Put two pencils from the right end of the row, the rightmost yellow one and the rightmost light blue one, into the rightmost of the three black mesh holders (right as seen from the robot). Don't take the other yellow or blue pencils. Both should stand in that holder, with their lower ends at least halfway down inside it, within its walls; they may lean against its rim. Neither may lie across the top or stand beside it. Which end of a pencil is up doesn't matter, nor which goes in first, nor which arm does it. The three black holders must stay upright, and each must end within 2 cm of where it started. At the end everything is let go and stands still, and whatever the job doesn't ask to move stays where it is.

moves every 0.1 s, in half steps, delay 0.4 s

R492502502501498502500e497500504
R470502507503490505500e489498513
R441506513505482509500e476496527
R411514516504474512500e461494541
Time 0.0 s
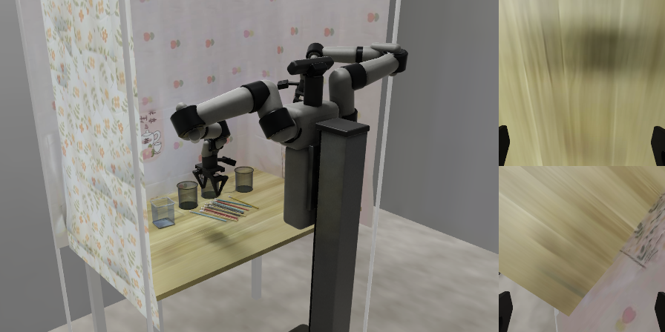C520 R551616716480596522517481597089e629558674 L465675652501600499565499424090e457588577

R388516512507464512500e447492549
R374522506508454511500e436490550
R368530495510448506500e422486550
R368538486512442501500e411484545
R371546471514434497500e404482537
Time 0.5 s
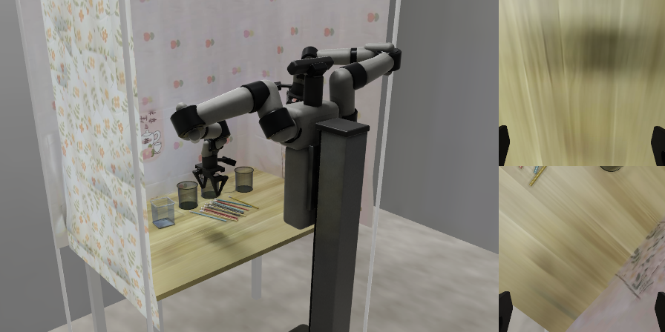C520 R537620720471593521504480598089e622557680 L465675652501600499565499424090e457588577

R388556460515428490500e399482527
R407564452516426483500e396482517
R428566454517428477500e397482507
R451566454517430473500e401484496
R470562461517434468500e410484489
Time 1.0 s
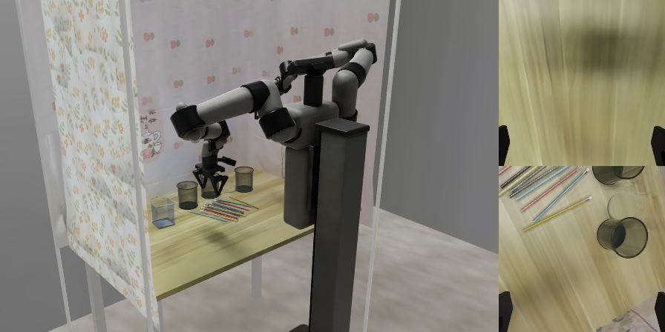C520 R510631719463592513462472588089e604555690 L465675652501600499565499424090e457588577

R485552472517440468500e422488485
R496542480515450472500e436490482
R501530486511462478500e453492484
R500514491509476486500e471494488
R497502495503488494500e487496493
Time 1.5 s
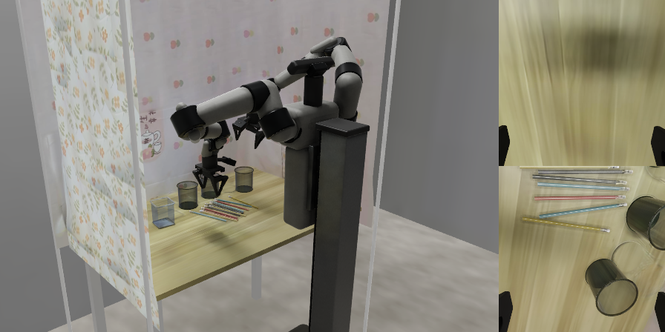C520 R498649711480598508415478547089e581552691 L465675652501600499565499424090e457588577

R497498495
R498496496
R499498494
R499498494
R499498494
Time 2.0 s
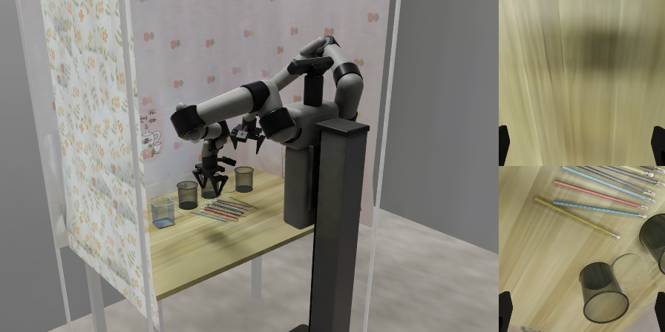C520 R498655709490599512405487527089e572551689 L465675652501600499565499424090e457588577

R500498496
hold
hold
hold
hold
R491538518502484499463
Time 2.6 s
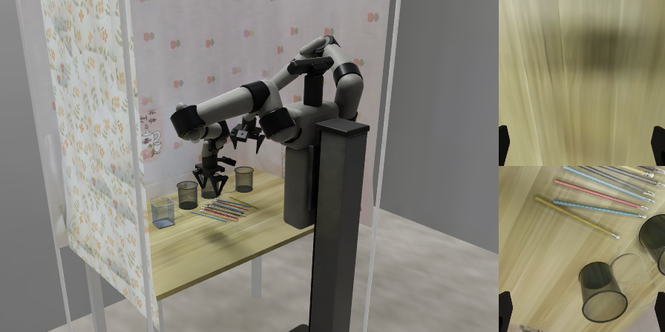C520 R498654709490599512404488526089e572551689 L465675652501600499565499424090e457588577

R484578538505466497463
R485608544504458495460
R483612536504454495477
R478606535505454497482
R480604531503454496490
R484600525503452496500e463586529
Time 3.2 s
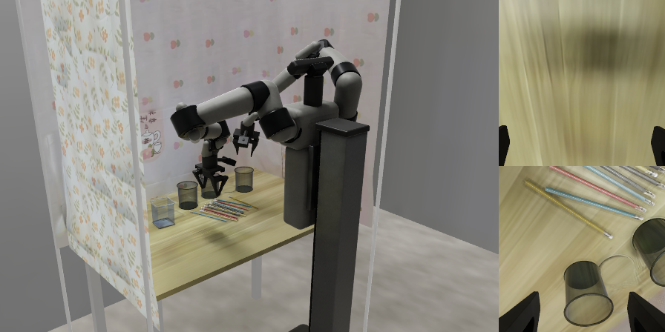C520 R496666716490599514401490505041e566558693 L465675652501600499565499424090e457588577

R485596519504452495500e467586522
R484592513503454496500
R478584509502454499500
R484580504502454499500
R489578501503452496500
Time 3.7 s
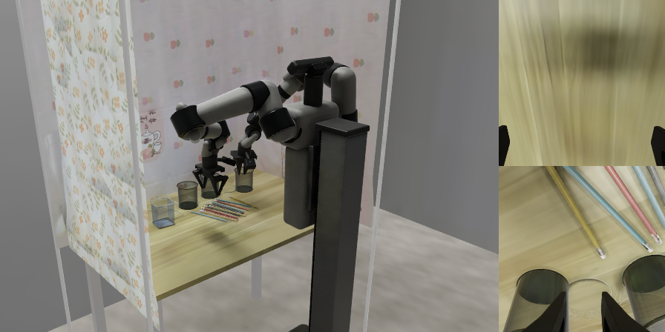C520 R493691727489598516408496461022e555577700 L465675652501600499565499424090e457588577

R494568497501470497500
R491558491498488501500e490556498
R493534490e500534504
R500514491
hold
